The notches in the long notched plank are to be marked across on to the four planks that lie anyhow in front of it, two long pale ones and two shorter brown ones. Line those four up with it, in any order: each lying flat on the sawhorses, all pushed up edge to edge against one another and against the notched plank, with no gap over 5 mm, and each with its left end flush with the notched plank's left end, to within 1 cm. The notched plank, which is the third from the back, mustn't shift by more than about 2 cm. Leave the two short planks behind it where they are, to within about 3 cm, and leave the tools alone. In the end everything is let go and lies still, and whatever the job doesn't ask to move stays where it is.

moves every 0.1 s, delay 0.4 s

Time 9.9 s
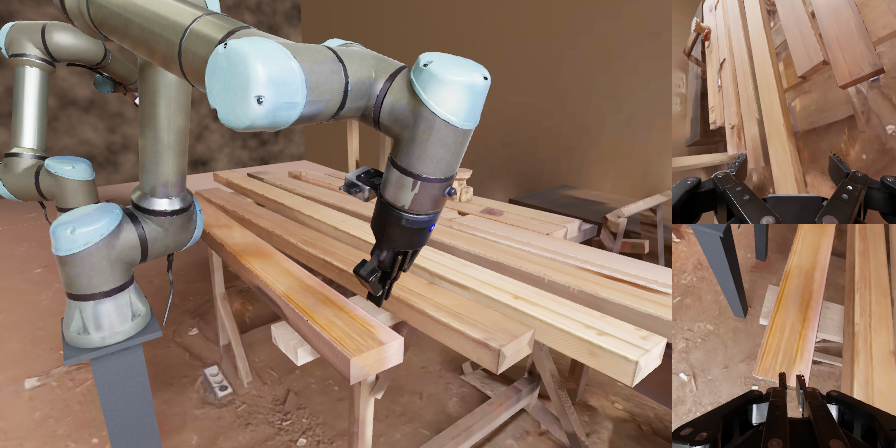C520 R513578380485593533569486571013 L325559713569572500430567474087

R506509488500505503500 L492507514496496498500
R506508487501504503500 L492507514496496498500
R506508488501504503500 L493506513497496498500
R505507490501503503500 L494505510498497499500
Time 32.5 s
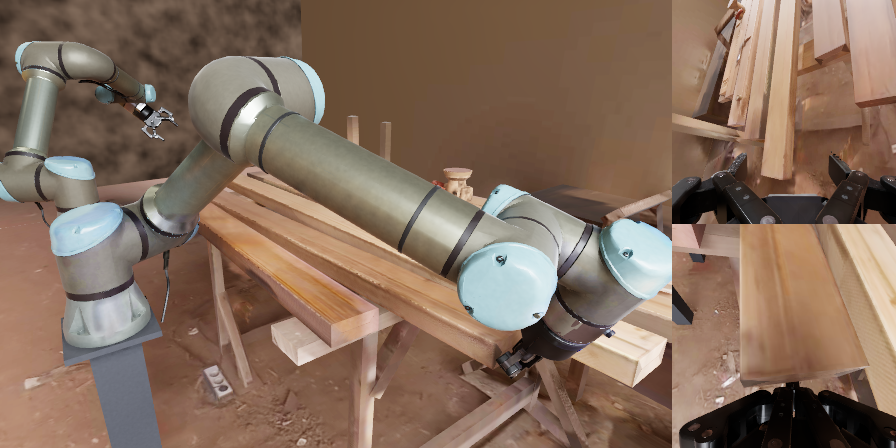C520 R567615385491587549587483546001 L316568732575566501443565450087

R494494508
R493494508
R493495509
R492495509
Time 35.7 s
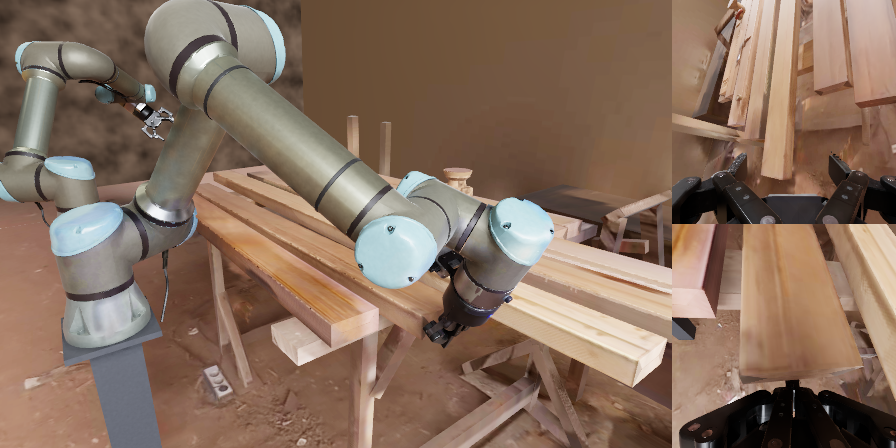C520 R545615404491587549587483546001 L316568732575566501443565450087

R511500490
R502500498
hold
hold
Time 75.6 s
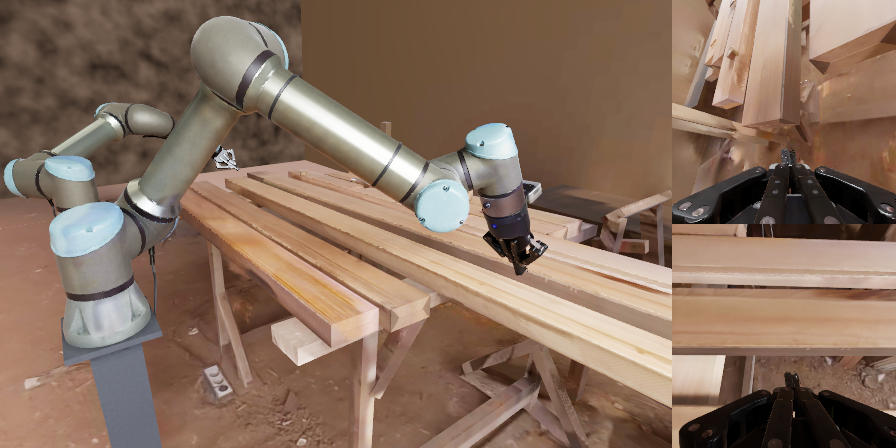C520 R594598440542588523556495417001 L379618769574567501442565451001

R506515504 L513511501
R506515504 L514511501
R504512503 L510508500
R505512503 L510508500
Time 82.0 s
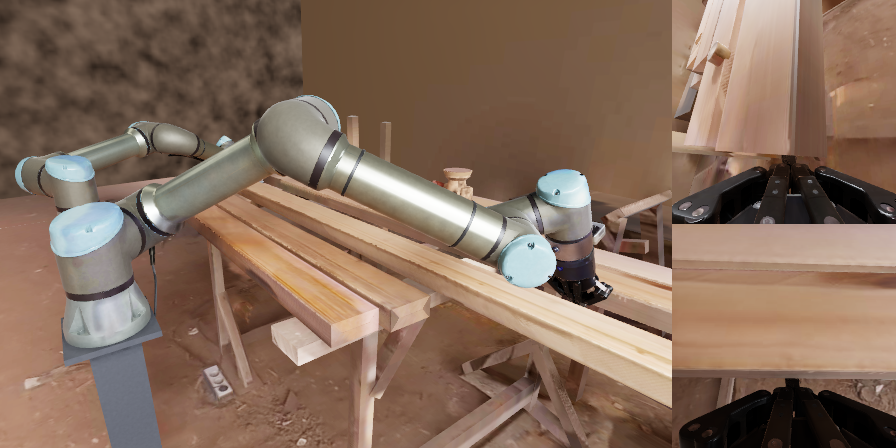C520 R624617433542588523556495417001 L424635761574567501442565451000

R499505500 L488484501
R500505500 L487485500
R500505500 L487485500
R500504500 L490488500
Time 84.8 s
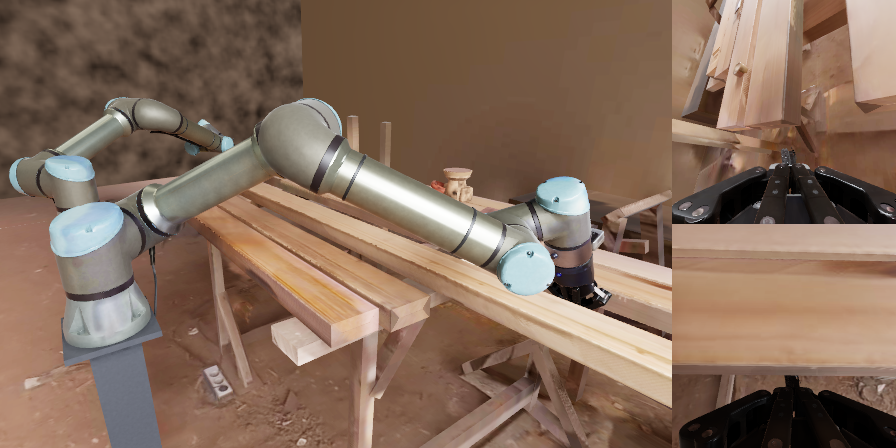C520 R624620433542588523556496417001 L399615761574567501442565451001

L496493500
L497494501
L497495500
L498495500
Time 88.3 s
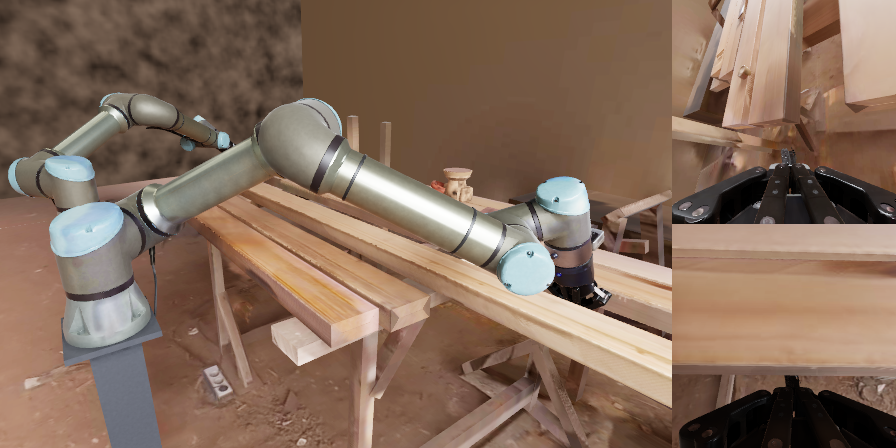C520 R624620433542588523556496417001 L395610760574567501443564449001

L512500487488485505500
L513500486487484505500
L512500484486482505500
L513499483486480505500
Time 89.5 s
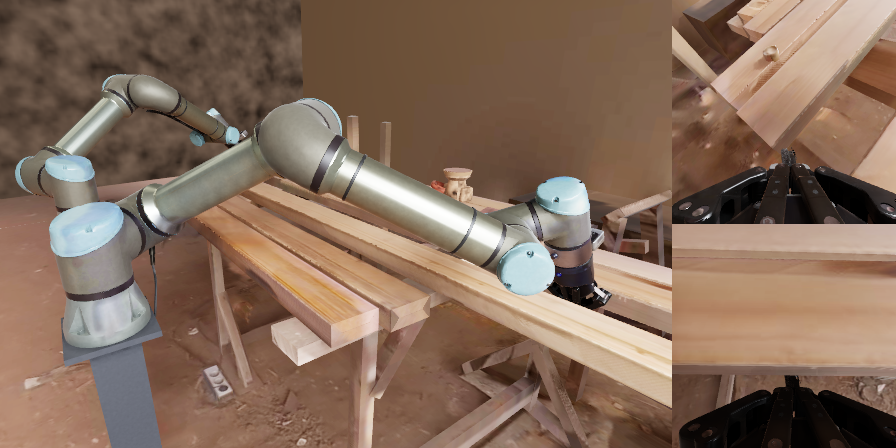C520 R624620433542588523556496417001 L406610746559580509483523404001

L505497482491478502500
L504497482493479501500
L504496484494480501500
L502497485494481500500
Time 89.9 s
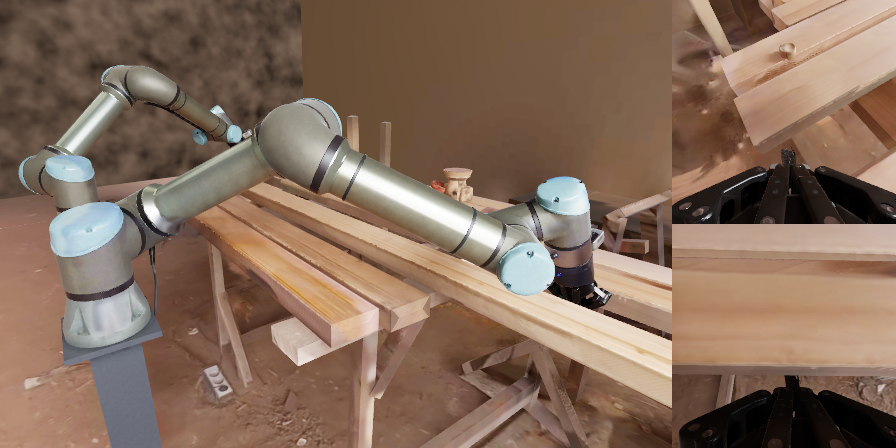C520 R624620433542588523556496417001 L408609738552584514512509401001

L502497487495484500500
L501497488496486500500
L501497490497489500500
L501498493498492500500
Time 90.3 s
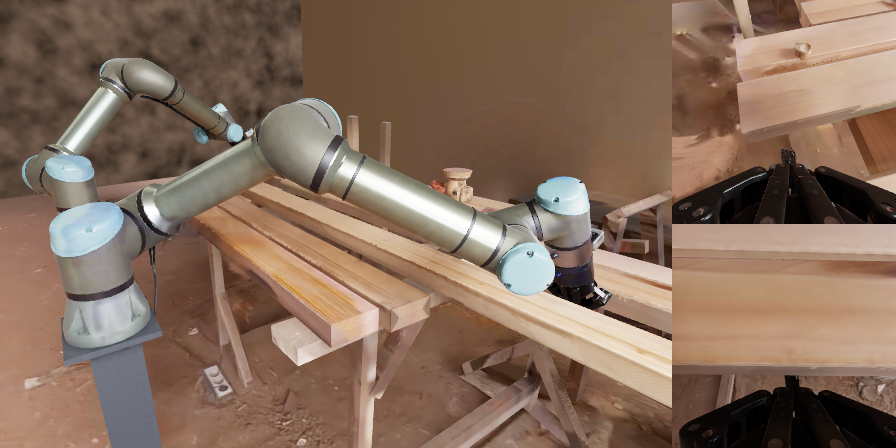C520 R624620433542588523556496417001 L409608731546587520540499408001

L501499496499495500500
L501500498
hold
hold
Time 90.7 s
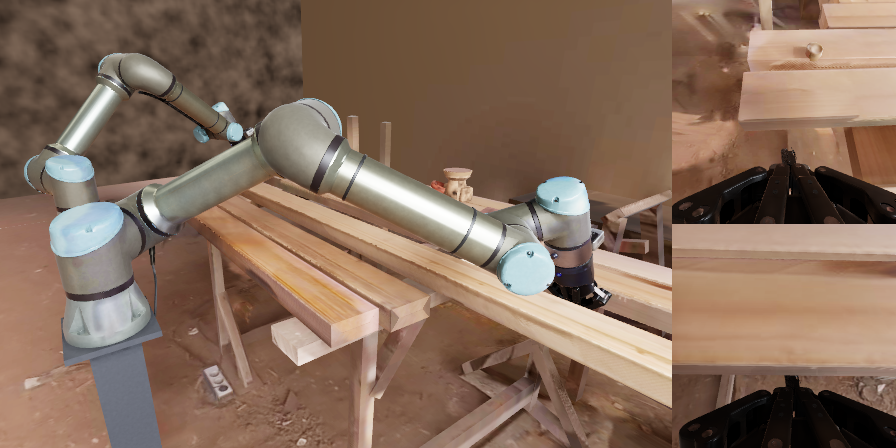C520 R624620433542588523556496417001 L409607728543588522554495416001

hold
hold
L503505502
L505510503
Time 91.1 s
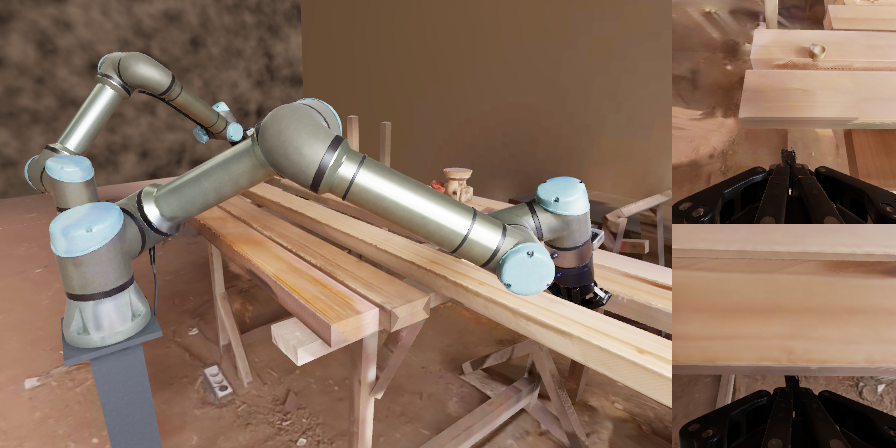C520 R624620433542588523556496417001 L409607727542588523555495417001

L507515504
L507517504
L507517504
L507517504
R500499500 L507517504
L505514503
L505514503
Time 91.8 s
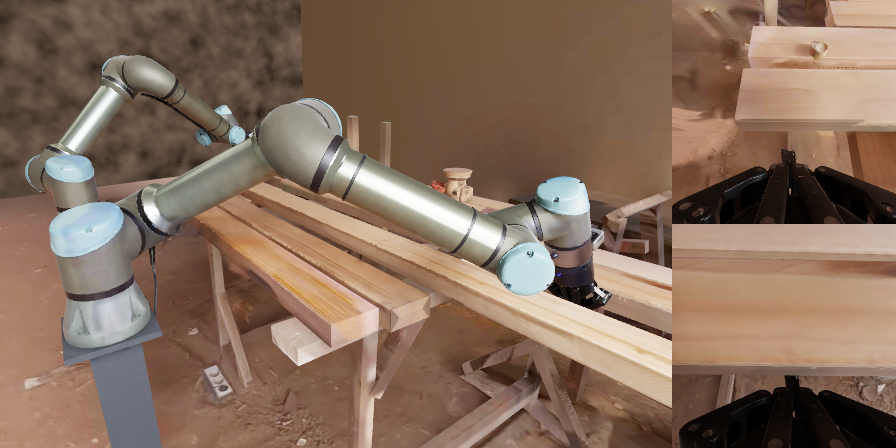C520 R624620433542588523556496417001 L412611729542588523555495417001

L505514503
L507517504
L507517504
L507517504
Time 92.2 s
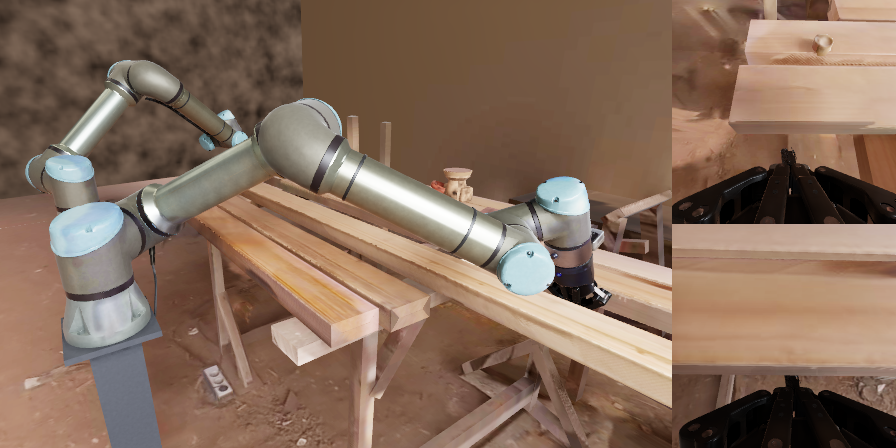C520 R624620433542588523556496417001 L414616730542588523555495417001

L507517504
R501499500 L507517504
R501499500 L505513502
R501499501 L505513502
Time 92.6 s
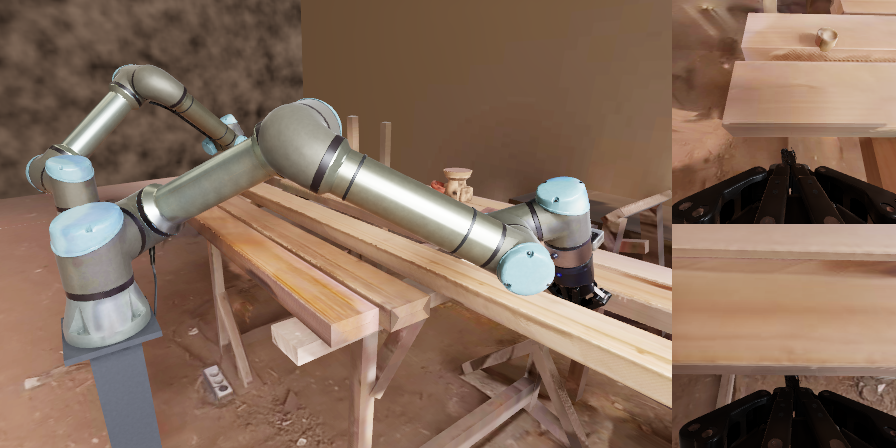C520 R624620433541588523556496417001 L416621731542588523555495417001

R500500501 L505514503
L507518504
L507517504
L507516503
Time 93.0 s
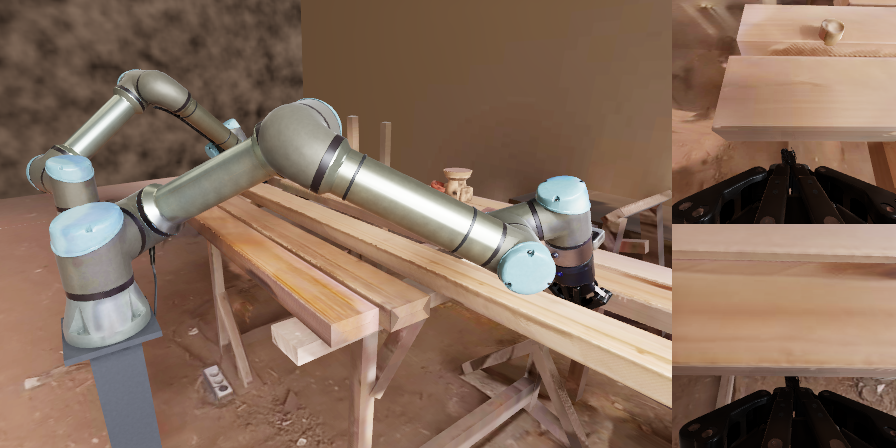C520 R624619433542588523556495417001 L418626732542588523555495417001

L506515503
L505514503
L504513503
L504511502
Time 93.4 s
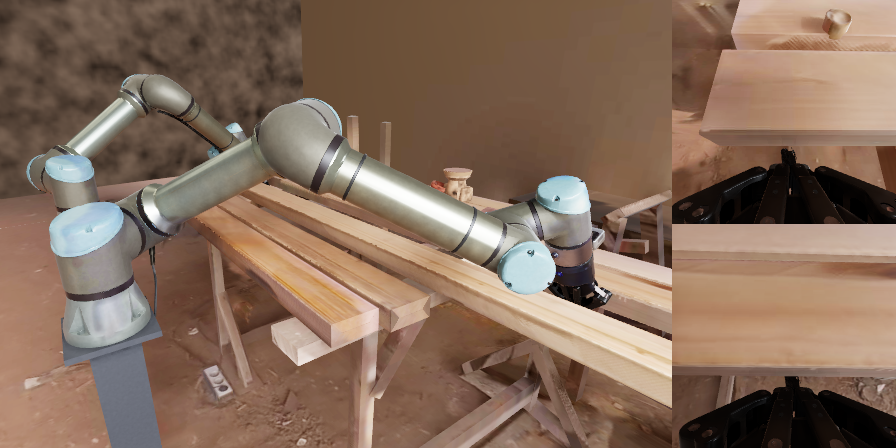C520 R624619433541588523556495417001 L421630733542588523555495417001

R501498501 L503506502
R501497501 L503501502
R502496502 L502498502
R502496502 L502498501
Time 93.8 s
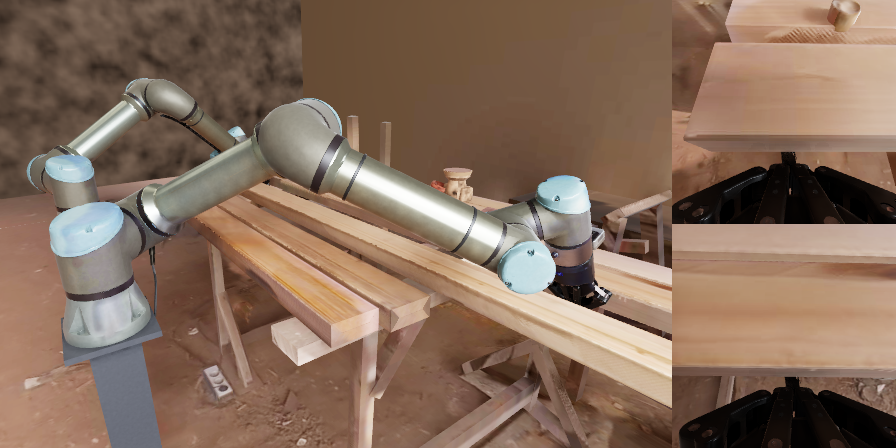C520 R624619433542588523556495417001 L423635735542588523555495417001

R503495502 L502498501
R502497502 L503497502
R503496502 L503496503
R504495503 L504494503
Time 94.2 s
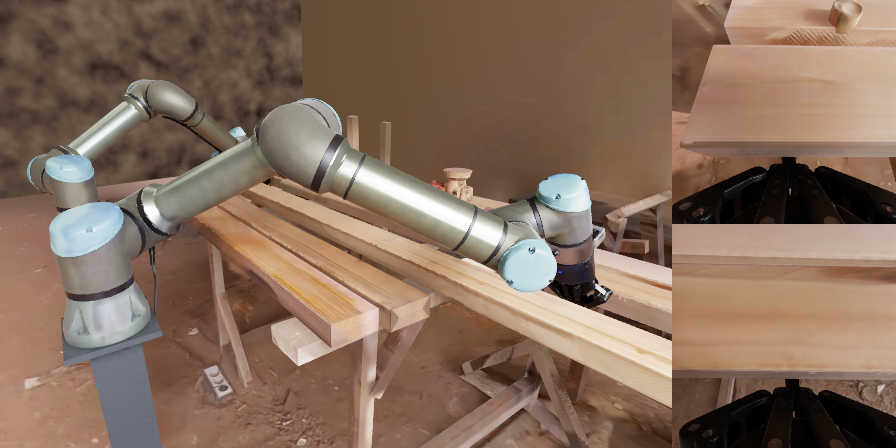C520 R625618434542588523556496417001 L423634735542588523555495417001

R503495502 L504496503
R502495502 L504497503
R502496501 L505497504
R502496501 L504498503
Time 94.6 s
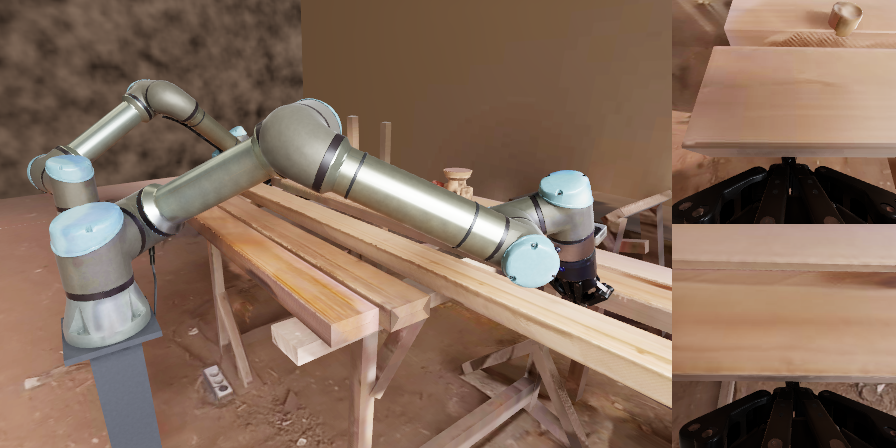C520 R625617434541588523556496417001 L424634736542588523555495417001

R502495501 L504499502
R502496501 L503499502
R502496501 L504500502
R502495501 L504500502
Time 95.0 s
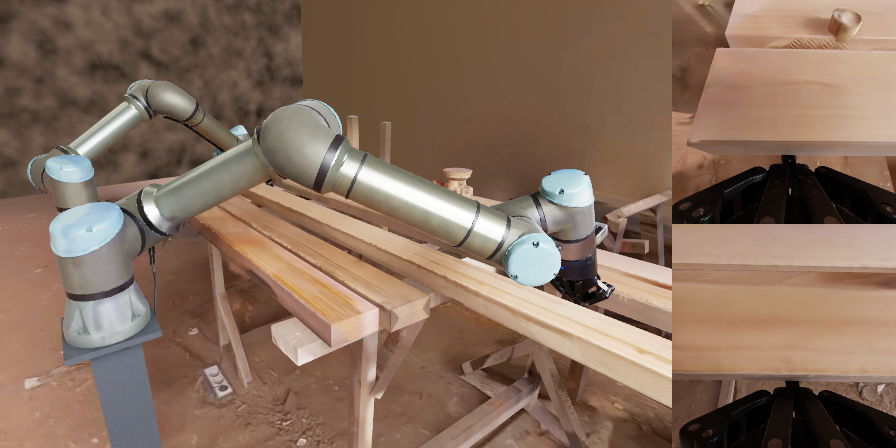C520 R625617434541588523556496417001 L425633736542588523555495417001

R501495501 L504500502
R501495501 L504500502
R501495501 L504500502
R502495501 L504500502
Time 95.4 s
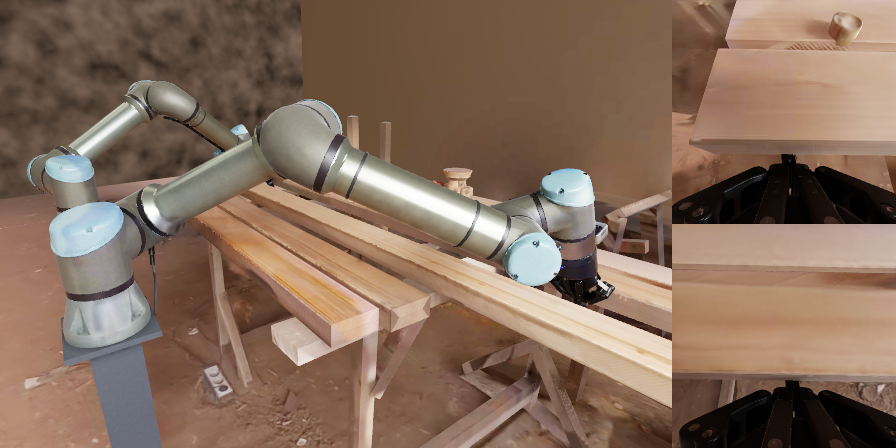C520 R625617434541588523556496417001 L426632737542588523556495417001

R502495501 L503500501
R501495501 L503500501
R502495501 L503500502
R502495501 L503500502
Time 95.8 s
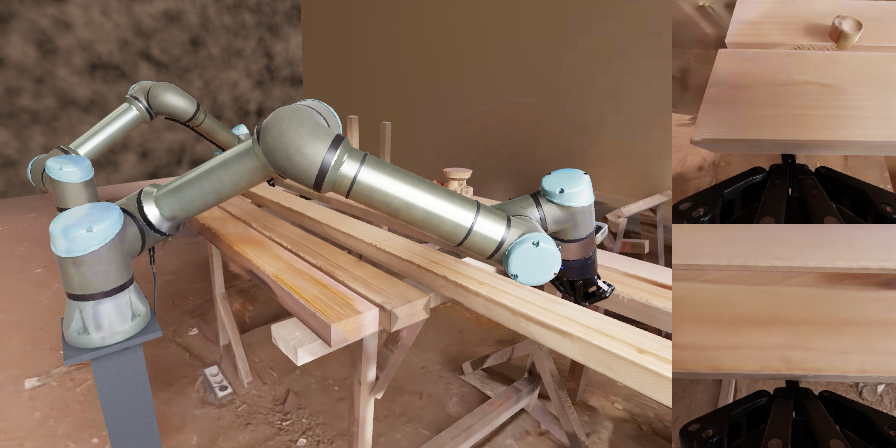C520 R625617434541588523556496417001 L427632738542588523556495417001

R502495501 L503500501
R502495501
R502495501
R502495501
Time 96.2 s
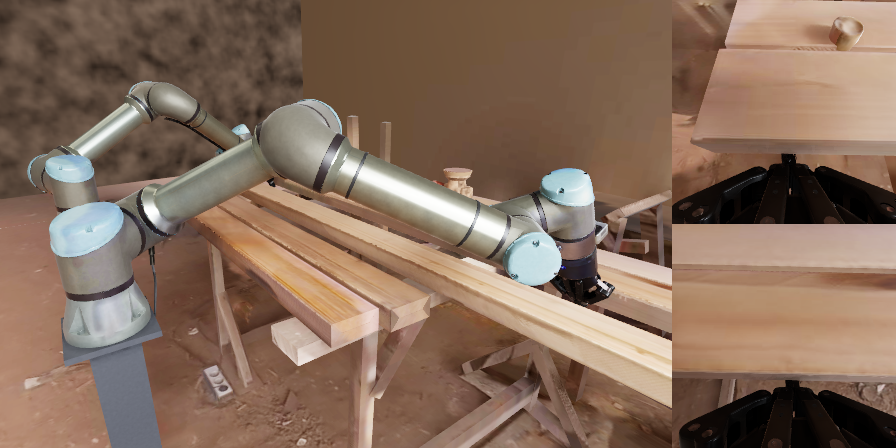C520 R625617434541588523556496417001 L427632738542588523555495417001

R501495501
R501495501
R501495501
R501495501
R501495501
R501496501
R501497500
R501497500
R501497500
R501497500
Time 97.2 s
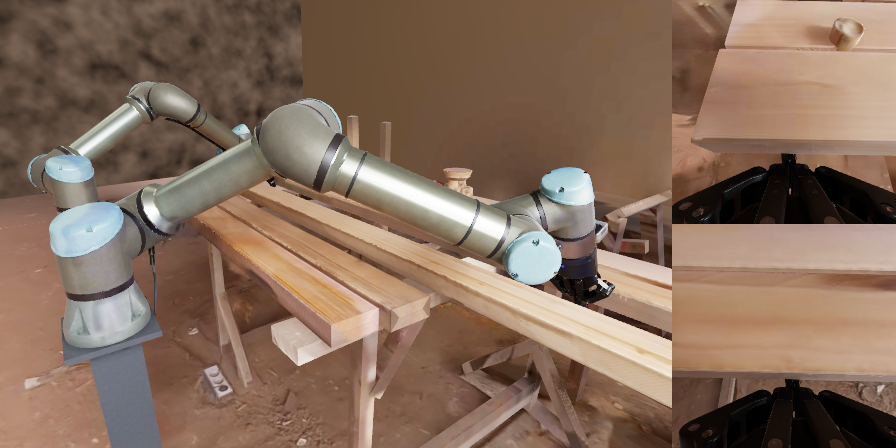C520 R625616434541588523556496417001 L427632738542588523556495417001

R501497500
R501497500
R501498500
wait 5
L503500501
L504500501
R501499499 L505500502
L505500501
L504500501
R501502500 L503500501
R501502500 L503500501
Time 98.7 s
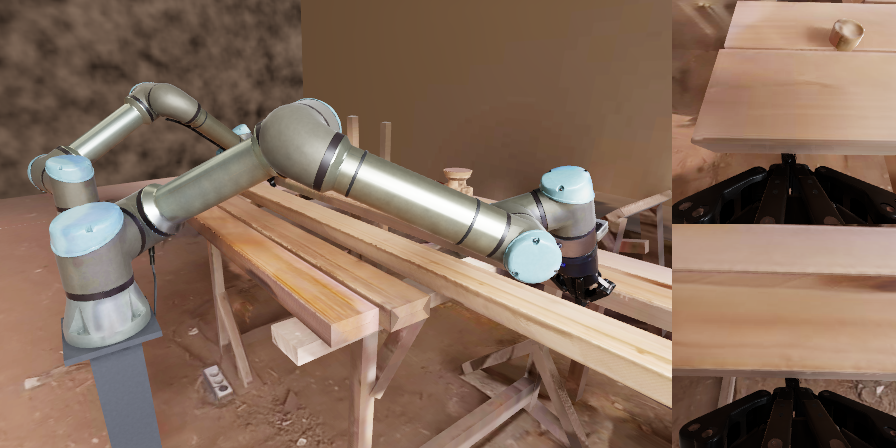C520 R626615434541588523556496417001 L428632739542588523556495417001

R501502500 L503500501
R500505500 L502500500
R500506500
R500506500 L502500501
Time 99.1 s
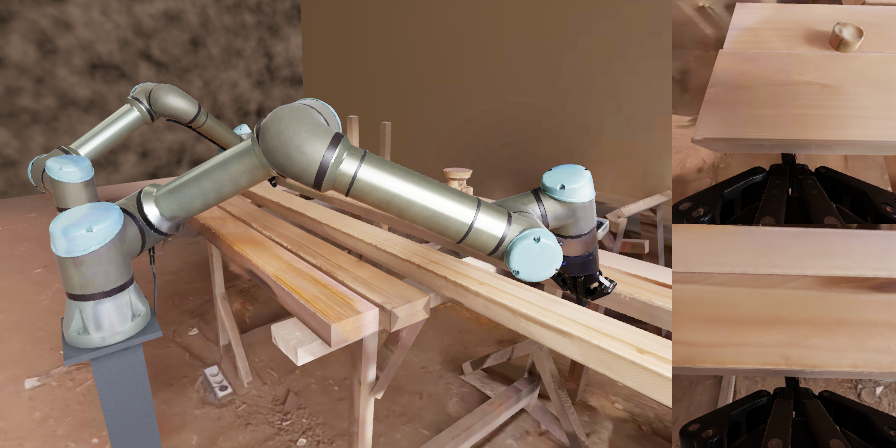C520 R626614434542588523556495417001 L429632739542588523556495417001

R500506501 L502500501
R500506501 L502500501
R500506501
R497508499 L499502498
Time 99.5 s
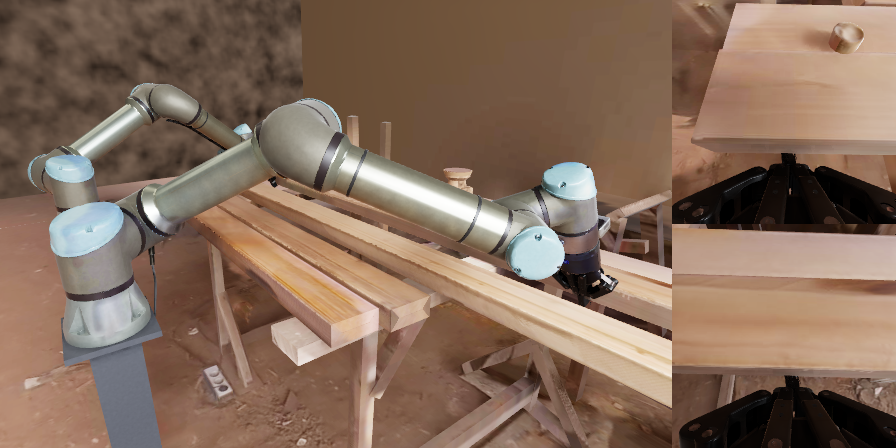C520 R627614434542588523556495417000 L429632739542588523556495417001

R494510497 L497504497
R500500500 L500500500
R500500500500500500500 L500500500
hold
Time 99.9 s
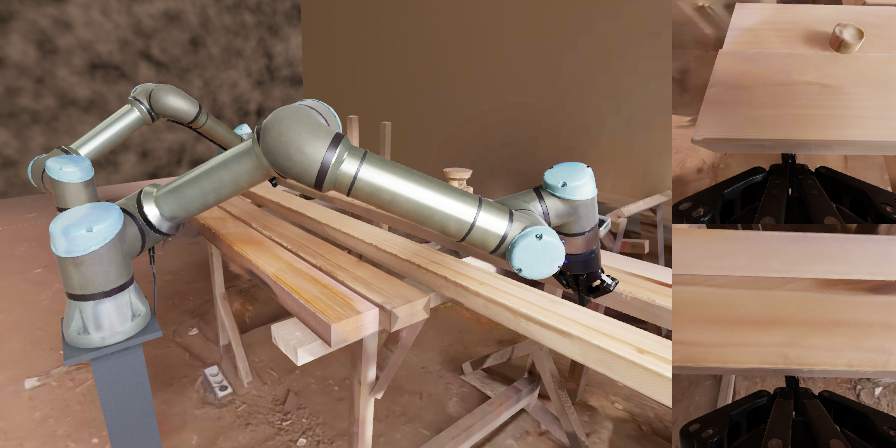C520 R627614435542588523556495417000 L429632739542588523556495417001

R499502500 L499503498
R498502500
R502500503
R502500503
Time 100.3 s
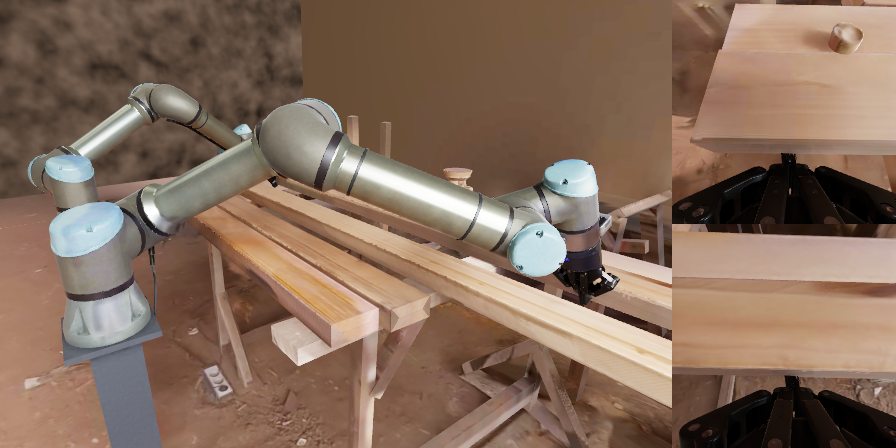C520 R627613434542588523556495417000 L429633739542588523555495417001

R500502500 L497502499
R500500500 L500500500
R500500500 L500500500
R500503503 L501498501
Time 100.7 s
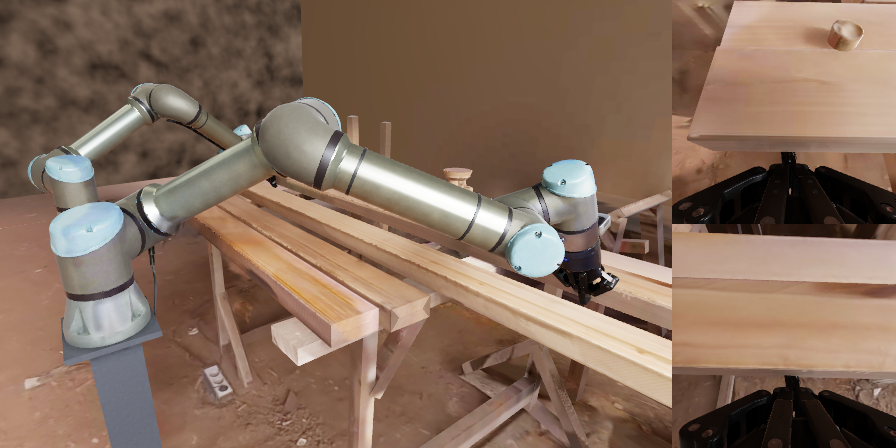C520 R627612435543587523556495417001 L429633738542588523555495417001

R499503503
R503500504
R501502504
R506499505
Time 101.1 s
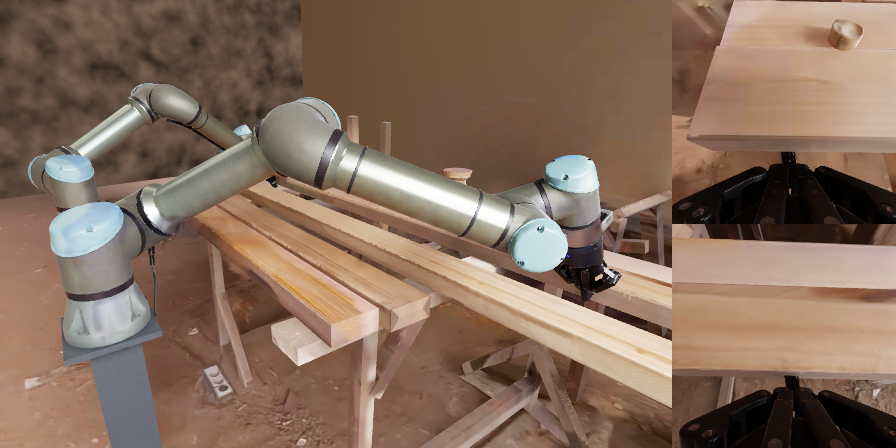C520 R628611435543587523556494417001 L429633738542588523555495417001

R506499506
R509497509
R507501506 L498501499
R500500500 L500500500
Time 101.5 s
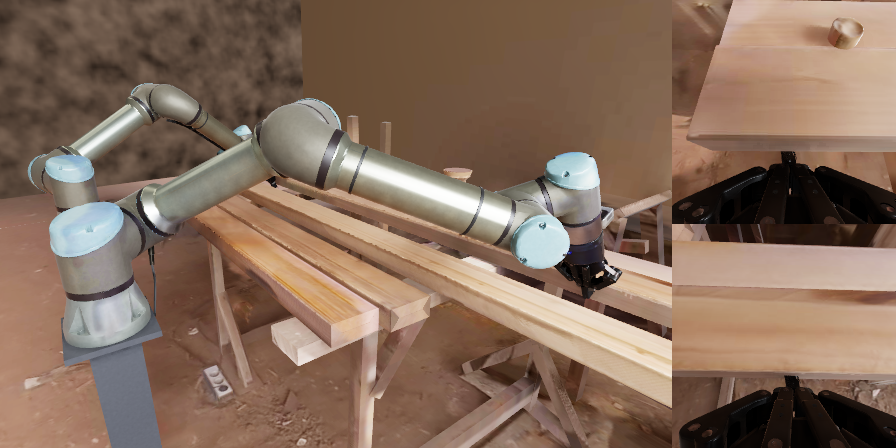C520 R628609436543587523556494417000 L429633738542588523555495417001

R500500500500500500500
R499503500
R496503500
R497503499
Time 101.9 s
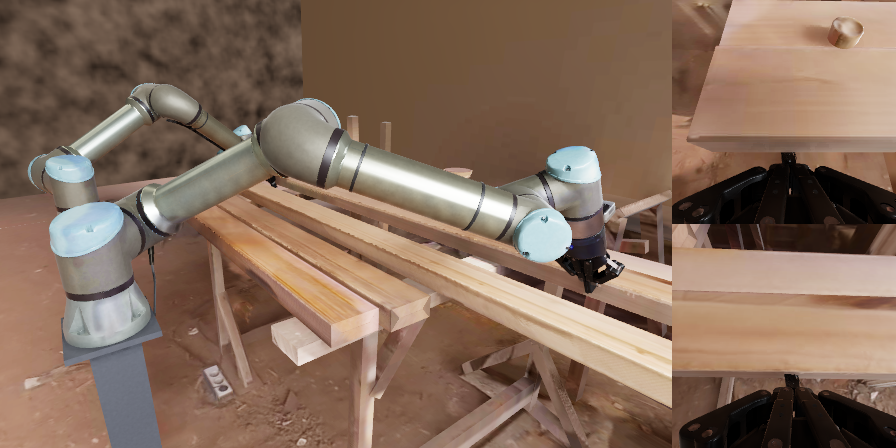C520 R630606436544587523556494418001 L429633738542588523555495417001

R497503499
R498504499
R498504499
R498504499
